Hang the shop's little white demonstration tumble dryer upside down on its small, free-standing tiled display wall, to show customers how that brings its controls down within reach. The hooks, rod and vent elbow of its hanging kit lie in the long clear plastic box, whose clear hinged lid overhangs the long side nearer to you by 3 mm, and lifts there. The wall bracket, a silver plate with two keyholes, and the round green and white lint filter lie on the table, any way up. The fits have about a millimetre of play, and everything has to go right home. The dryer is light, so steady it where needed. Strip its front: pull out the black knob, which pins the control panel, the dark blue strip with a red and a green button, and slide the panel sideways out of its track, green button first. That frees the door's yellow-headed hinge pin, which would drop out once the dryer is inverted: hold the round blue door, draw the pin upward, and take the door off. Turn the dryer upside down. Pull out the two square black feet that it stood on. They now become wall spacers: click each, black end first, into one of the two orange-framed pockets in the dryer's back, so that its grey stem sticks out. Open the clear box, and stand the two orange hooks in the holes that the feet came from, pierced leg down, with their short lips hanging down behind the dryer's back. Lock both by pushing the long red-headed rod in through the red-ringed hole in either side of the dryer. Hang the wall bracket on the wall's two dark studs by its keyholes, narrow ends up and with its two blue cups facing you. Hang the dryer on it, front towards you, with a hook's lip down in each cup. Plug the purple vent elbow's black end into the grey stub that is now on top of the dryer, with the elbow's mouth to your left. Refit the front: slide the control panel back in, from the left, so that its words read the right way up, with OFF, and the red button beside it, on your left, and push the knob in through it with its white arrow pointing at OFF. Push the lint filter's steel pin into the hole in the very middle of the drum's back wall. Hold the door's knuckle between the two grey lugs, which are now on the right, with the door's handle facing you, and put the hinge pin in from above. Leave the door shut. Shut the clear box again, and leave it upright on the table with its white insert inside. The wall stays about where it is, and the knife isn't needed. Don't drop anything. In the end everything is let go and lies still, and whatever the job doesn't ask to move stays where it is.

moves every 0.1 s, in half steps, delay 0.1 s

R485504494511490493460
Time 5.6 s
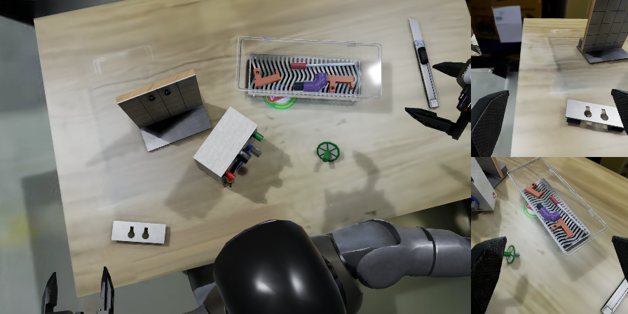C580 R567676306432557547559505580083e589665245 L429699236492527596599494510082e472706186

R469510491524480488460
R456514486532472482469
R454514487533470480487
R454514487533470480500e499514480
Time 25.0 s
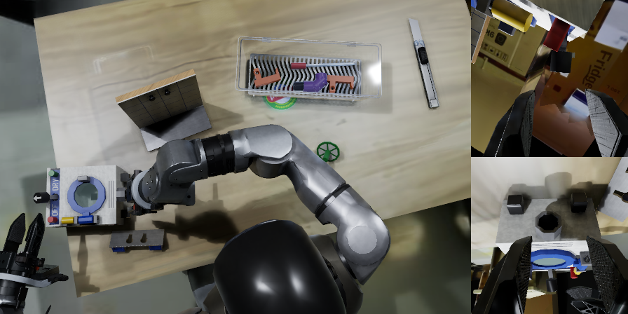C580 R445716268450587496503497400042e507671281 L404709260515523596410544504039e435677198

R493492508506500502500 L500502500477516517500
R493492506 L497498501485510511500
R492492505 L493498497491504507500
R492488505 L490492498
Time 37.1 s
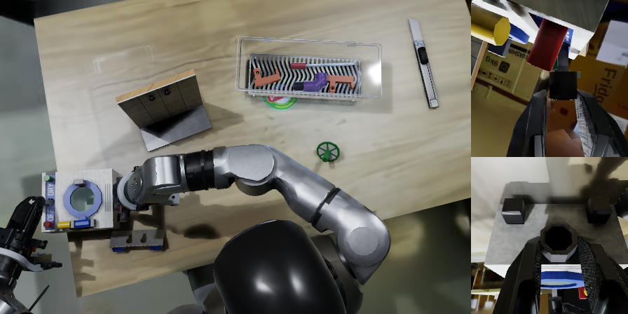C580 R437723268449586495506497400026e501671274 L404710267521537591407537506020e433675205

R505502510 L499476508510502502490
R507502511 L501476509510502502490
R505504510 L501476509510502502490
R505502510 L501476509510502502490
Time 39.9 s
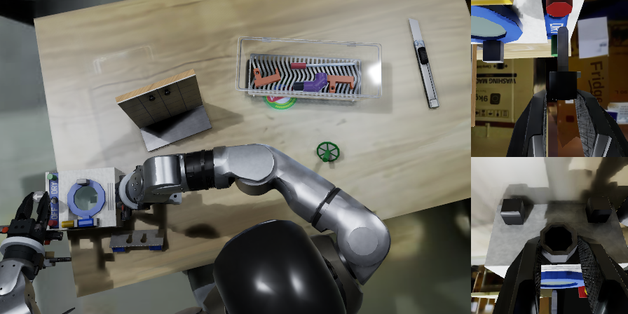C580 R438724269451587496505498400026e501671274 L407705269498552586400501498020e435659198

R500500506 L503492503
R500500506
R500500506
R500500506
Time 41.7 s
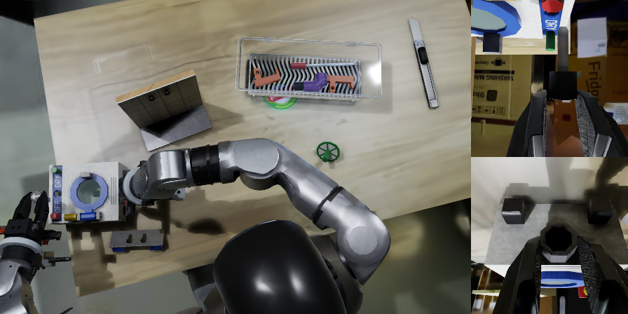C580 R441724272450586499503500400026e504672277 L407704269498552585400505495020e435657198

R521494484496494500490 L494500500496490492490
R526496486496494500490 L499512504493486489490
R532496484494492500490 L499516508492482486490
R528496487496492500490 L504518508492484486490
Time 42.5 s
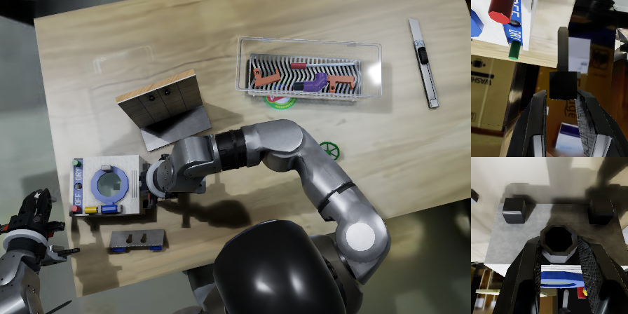C580 R450724275450586499503501400026e513676284 L407708270492559580404518478020e435659199

R531496486494492498490e524496515 L507514503490484486490
R533496487496492499490 L509514504490484486490
R533496485496492500490 L509514504489484485490
R531496486496494500490 L509512504490486486490
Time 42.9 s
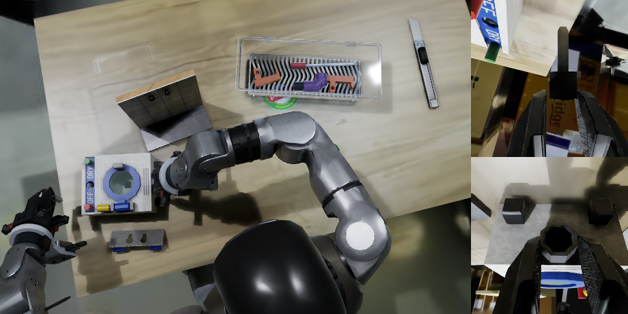C580 R456724276450587499504501400026e518676287 L408710270489565576409524467020e434661200

R531496486494494500490 L508512501490486486490
R531496486494492500490 L507510498490486486490
R535496487494492500490 L509510499489484483490
R530496488494494500490 L507510498490486486490
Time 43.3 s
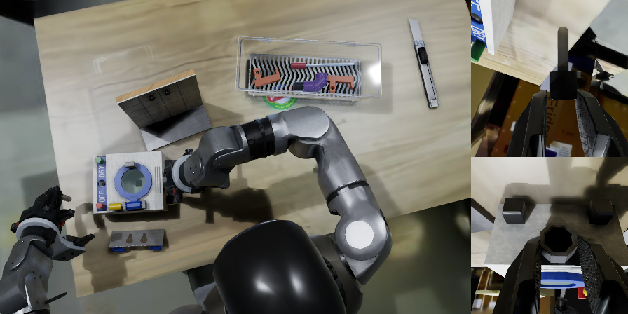C580 R461724276450587498505501400026e523677289 L411713271490570571414530458020e434663201

R531496486494494500490 L507510498489486485490
R533496487494494500490 L508508496488484487490
R535496487496494500490 L510508497489484485490
R530496488496494500490 L510508495489486485490
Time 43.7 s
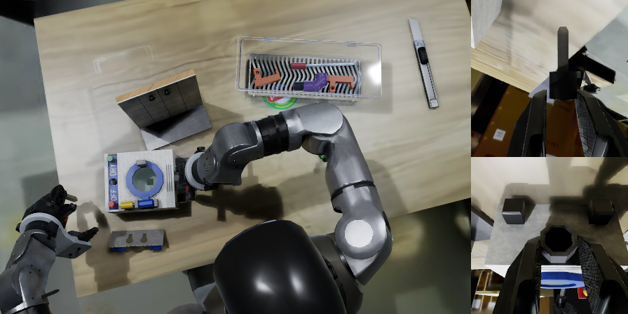C580 R467724277450587497506501400026e529677291 L412714270490575565421534449020e433665202

R530496488496492499490 L511508498489486485490
R532496489494492498490 L511510493487486484490
R536496490494492500490 L514512492487484484490
R530496488496494500490 L511510493489486485490
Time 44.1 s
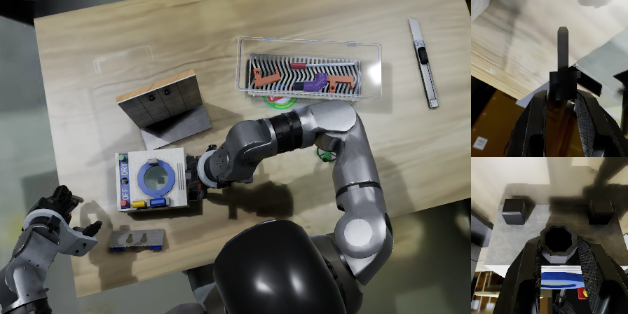C580 R473724278451587497507500400026e534677292 L414716270491580559429536440020e432666204

R529496490496494500490 L515508495489486485490
R529496490496494500490 L515508493489486485490
R533496491496494500490 L515508493487486484490
R529496492497494501490 L515506495489488485490
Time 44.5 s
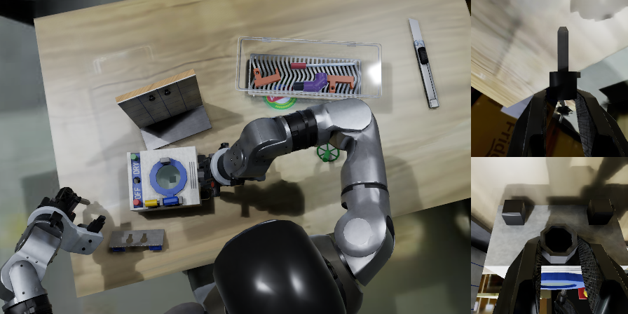C580 R478724279451587496508500400026e540676292 L416717269493585553438537431020e432667205

R528496487497492501490 L517506496487486484490
R530498483497492501490 L519506490485484484490
R532496482496492500490 L520506492485484482490
R524496481496492500490 L515504495490488486490
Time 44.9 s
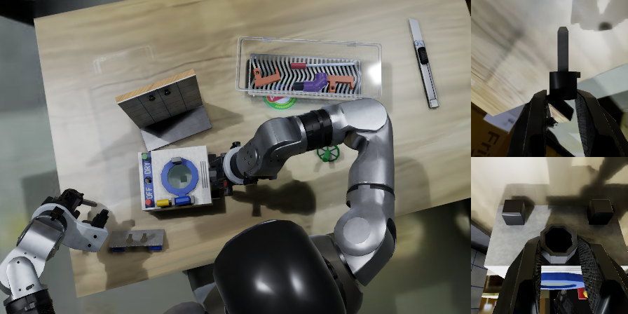C580 R484724279451587495509500400026e545676292 L419718268496589545447536423020e432668207

R522496476496490500490 L518506496489486485490
R521498467496488500490 L520506492487484484490
R522498463496488500490 L524506494485482482490
R524498460496488500490 L526506493484482481490
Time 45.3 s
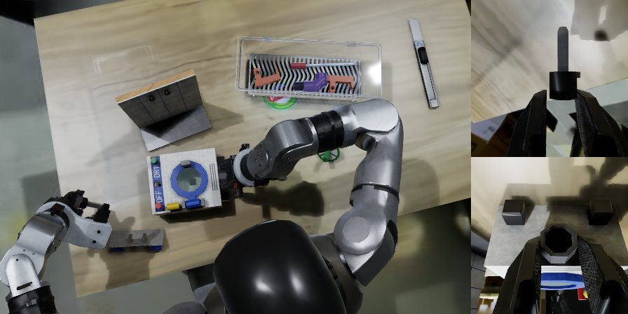C580 R488724277451587494512500401026e549675291 L421719266500593538459534416020e432669208

R525498460496490500490 L528506493484482479490
R524498460494490500490 L529504492484484481490
R525500456492488499490 L531506490484482479490
R525502456492488499490 L535506492482480478490
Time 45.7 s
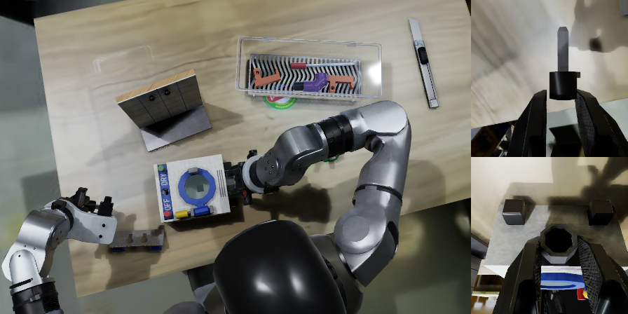C580 R492724274451587494515502401026e552675291 L425720265506595529473530408020e432670209

R519502460494490500490 L528506493485482482490
R511502470494492500490 L530508494483482483490
R507502475494492500490 L533508493484482481490
R507502477492494499490 L532506495485484484490
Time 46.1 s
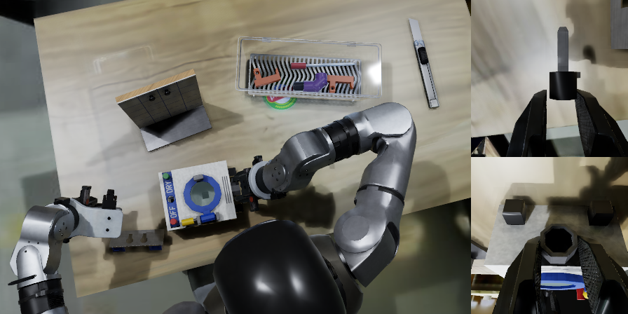C580 R494724272451587493517502402026e554676290 L429722263514597521487523403020e432671210

R507502477493494497490 L532506495485482484490
R506502479493494497490 L534510496485482484490
R505502481493494497490 L533510497485482484490
R505502481493494497490 L530510499487482484490
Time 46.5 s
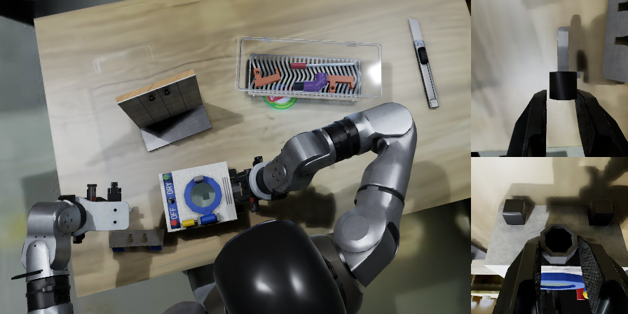C580 R494724271451587493518502402026e554676290 L434723262521597514502514401020e432672211

R505502481493494497490 L530510499489484485490
R505502481494494500490 L528510500490486488490
R505500481494494500490 L526510499490488488490
R504500482494496500490 L520508499492492493490
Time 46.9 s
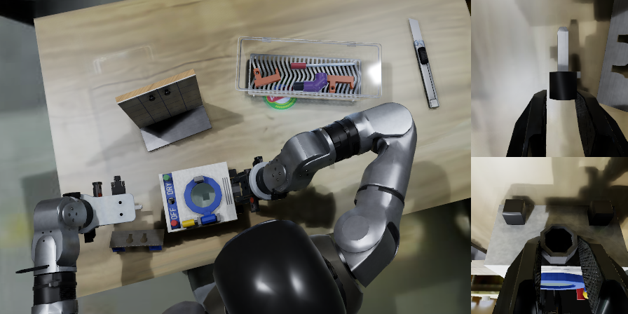C580 R494724271451587492518501402026e554676290 L438725262528596511514507401020e432674212

R504502484494496498490 L515508499494494493490
R504502484494496498490 L515512499495496496490e499494508
R504502484494496498490 L515514501496496494490e499494508
R504500484494496498490 L511514500495496496490
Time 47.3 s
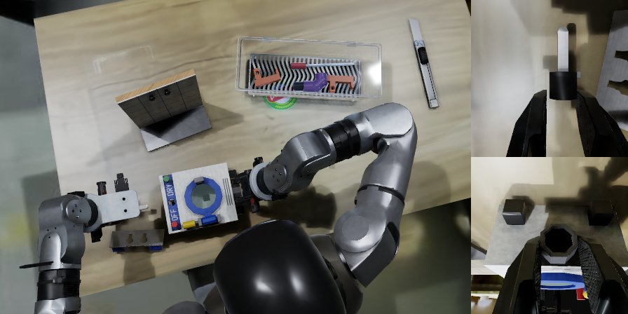C580 R494724271451587492519501402026e554676290 L441727262531595508519502402020e432675213

R504500484494496498490 L511514500497496497490
R504502484494496498490e500514496 L510510502497498497490
R503502486494498498490e501514496 L507510503499498497490
R503500486494498500490 L508508501
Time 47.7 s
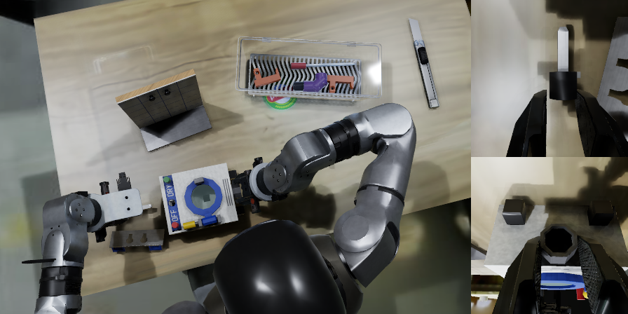C580 R494724270451587492519501402026e554676290 L442729262533594507521500402020e432675213

R503500486494498500490 L504508501
R503500486494498500490 L504510500
R503502486494496498490 L502512501
R503502486494496498490 L502514501
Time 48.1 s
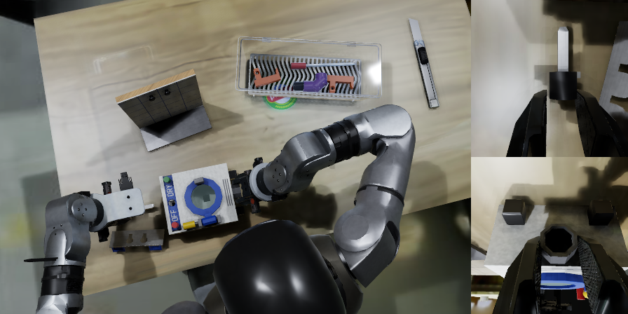C580 R494724270451587492519501402026e554677290 L443730262534594507522500402020e432676214

R503502486494498498490 L502514501
R503500486494498498490 L500514500
R503500486494498498490 L500512500
R505502487494496500490 L500512500
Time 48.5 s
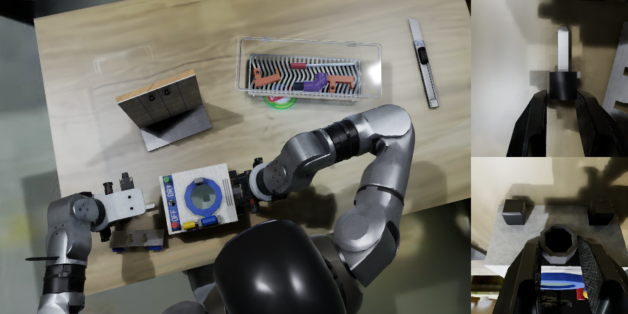C580 R494724270451587492519501402026e554677290 L443732262535594508523499403020e432676214

R505502487494496500490 L500510500
R502500488496496500490 L500508500e498494506
R504500489 L501508498e498494506
R505500487 L501508498
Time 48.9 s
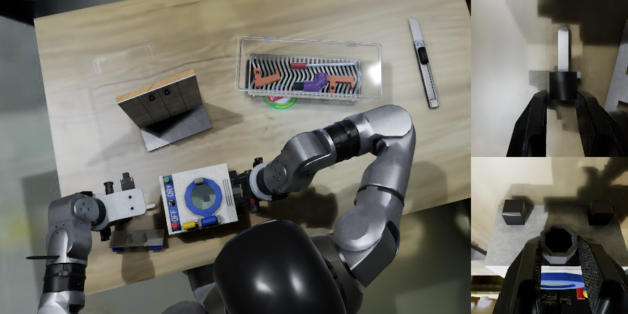C580 R494724270451587491519500402026e554677290 L443732262534594508521500402020e432676214

R504502489 L501508496
R502502488 L501508496
R502502488 L501508496
R505500487 L500508496
R502500488 L501508496
R502500488 L501508496
R504502489 L501508496
R502502488 L501508496
R502500488 L500508496
R504500489 L500508496497500501514
R504502489 L501508496497500501514
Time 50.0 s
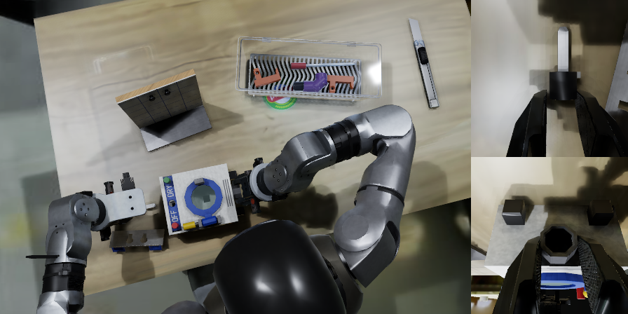C580 R494724270451587491519500402026e554677290 L443733262534594508521501402021e432676215

R502502488 L501506496497500501511
R502500488
R502500488
R504502489
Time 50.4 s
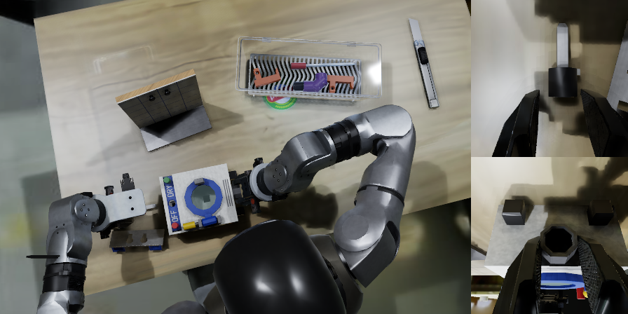C580 R494724270451587491519500402026e554677290 L443733262534594507522499403032e432676214

R504502489
R502500488
R503502486
R504502489
R502500488
R502500488
R502502488
R504502489
R502500488
R502500488
R502502488
R502502488
R504502489
R504500489 L498492499
R502502488 L494482498
R502502488 L492470499
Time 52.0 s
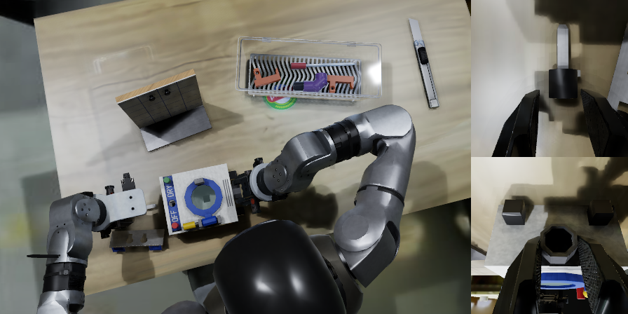C580 R494724270451587491519500402026e554677290 L443733262533594507522499402032e432676215

R502500488 L485460501
R504500489 L490466505
R504502489 L492466505502496501500
R502502488 L493462506501494503500
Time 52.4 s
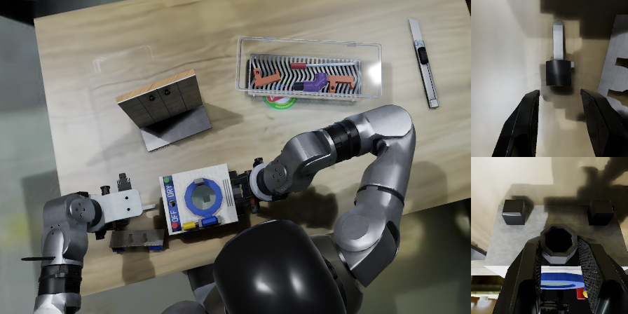C580 R494724270451587491519500402026e554677290 L442729261533594506521498402032e431674214

R502502488 L489456507500490504500
R503500486 L489456507500490504500
R504500489 L491464507501490503500
R504502489 L497468514496480509500
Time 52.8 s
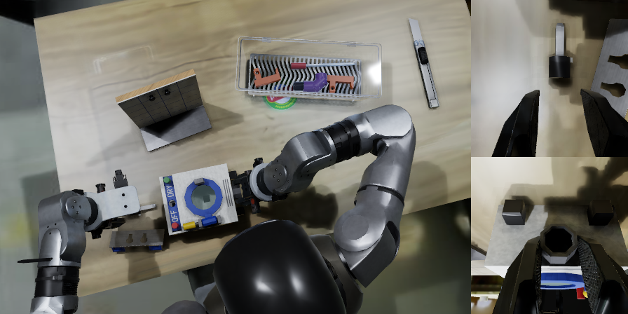C580 R494724270451587491519500402026e554677290 L441724262530595506524498403032e431671214

R502502488 L501470520494470517500
R502500488 L500478517494476515500
R502500488 L500484513494476515500e500482517
R504502489 L501482515496472516500e500480523
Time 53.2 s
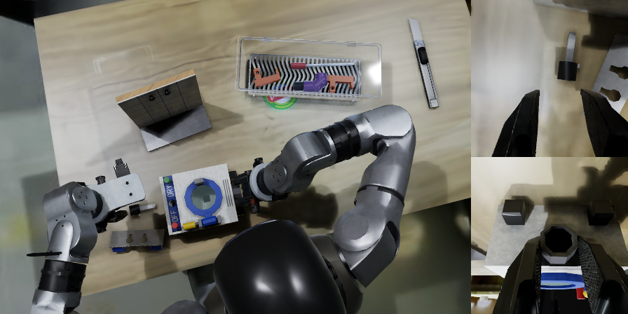C580 R494724270451587491519500402026e554677290 L442720265523597506536497407032e431669217

R504502489 L505484515497472514500
R502500488 L511488511500472506500
R502500488 L511480515507474505500
R502502488 L514474520510474502500
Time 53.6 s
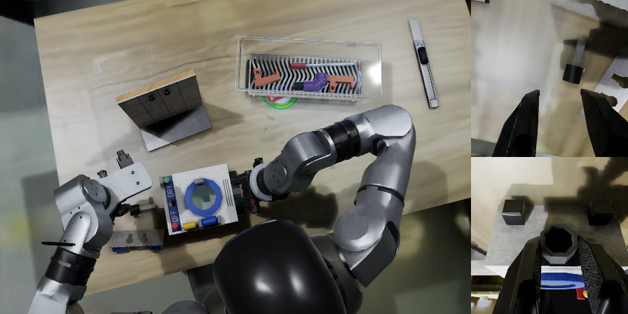C580 R494724270451587491519500402026e554677290 L444718267514599507549499413032e431667220

R504502489 L511474521512478502500
R504500489 L511472521516480497500
R504500489 L513470522522482493500
R502502488 L517468523525482490500
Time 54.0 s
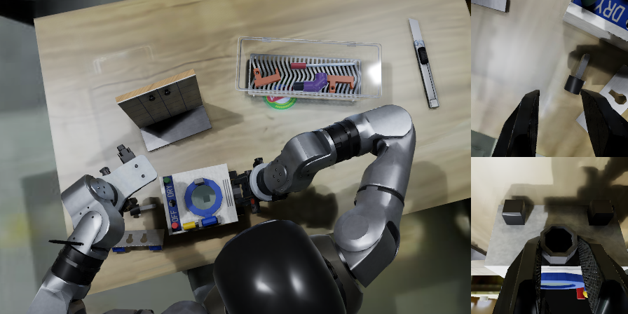C580 R494724270451587491519500402026e554677290 L446715270513598515559505419032e431668222

R502502488 L511474517518488492500
R502502488 L511474517521488489500
R504500489 L515472518528488483500
R504500489 L514476514525490486500
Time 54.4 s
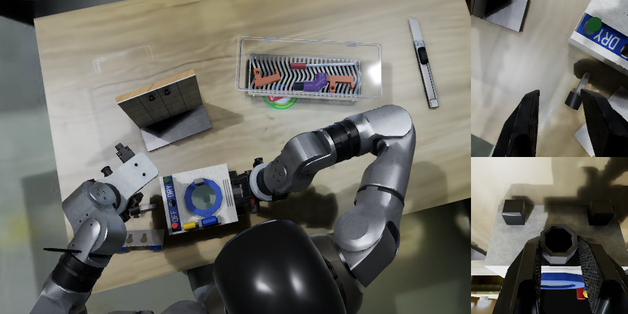C580 R494724270451587491519500402026e554677290 L450712272518595526565509424032e431670220

R502502488 L513468518530492483500
R502502488 L513468516534492478500
R502502488 L516470515538492472500
R504500489 L516462519542494473500
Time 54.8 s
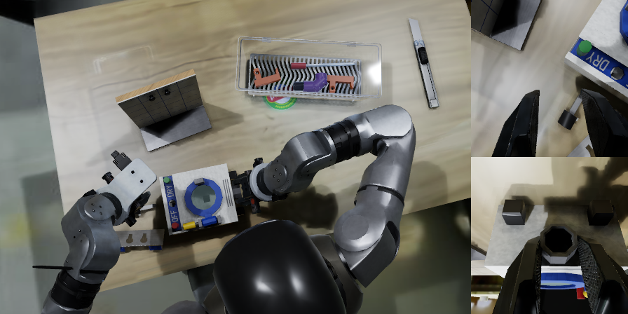C580 R494724270451587491519500402026e554677290 L453711273528587540570510430032e432674214

R502500488 L517464517540494472500
R502500488 L517468513539494470500
R502502488 L514476507535494470500
R504502489 L509480504531494473500
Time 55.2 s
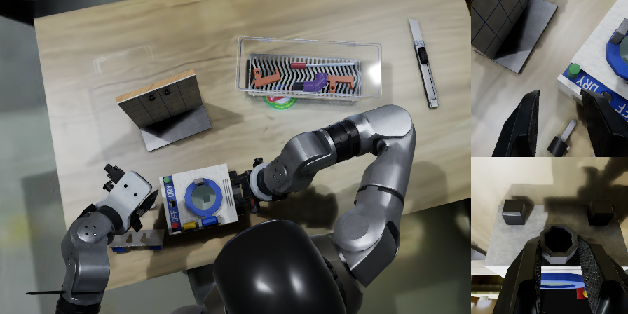C580 R494724270451587491519500402026e554677290 L457710273542571557576508435032e434680204

R504502489 L505482504527494480500
R502500488 L499488502518494487500e514510473
R502500488 L496494499511496493500
R504502489 L498500495507496494500
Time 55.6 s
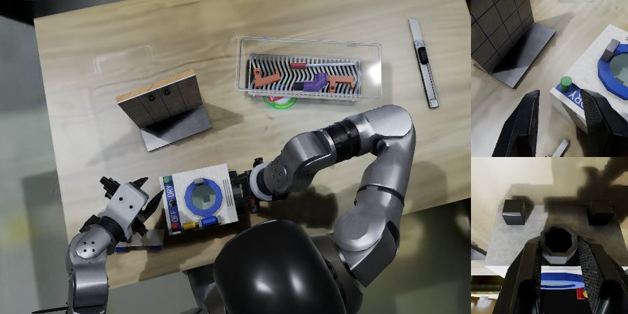C580 R494724270451587491519500402026e554677290 L459709273548558566579506438032e438686198

R502502488 L500502496505496493500
R502500488 L500502496504496495500
R504502489 L498502495503496497500
R502502488 L496502494503496497500
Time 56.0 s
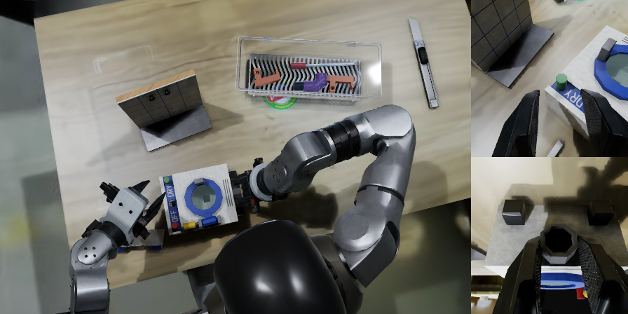C580 R494724270451587491519500402026e554677290 L459710272549555568580503440032e439687195

R502500488 L498502495503496497500
R504500489 L498502495503496497500
R502502488 L498504495503496497500
R502502488 L498504495
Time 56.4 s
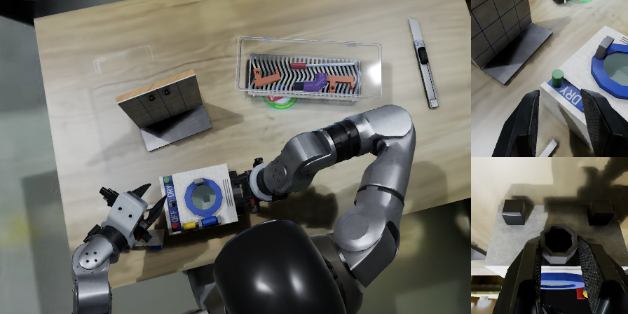C580 R494724270451587491519500402026e554677290 L460711271549552570581500442032e441688193

R504500489 L498504495505498498500
R502500488 L498504495503496497500
R502502488 L496504494
R502502488 L495502496
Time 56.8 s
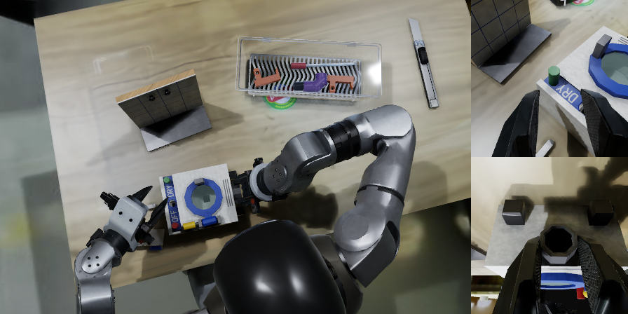C580 R494724270451587491519500402026e554677290 L460712270550549571582499443032e443689192

R504500489 L496500499
R504500489 L496498499
R502502488 L496498499
R502502488 L496500499
R502502488
R502500488
R502500488
R504500489
R504500489
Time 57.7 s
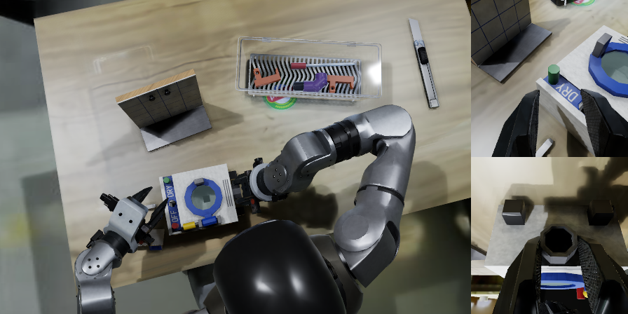C580 R494724270451587491519501402026e554677290 L460713269549549572583499444032e443689191

R504502489
R504502491
R504500491
R504500491 L502502505500500500493
R504502491 L507506511500500500493
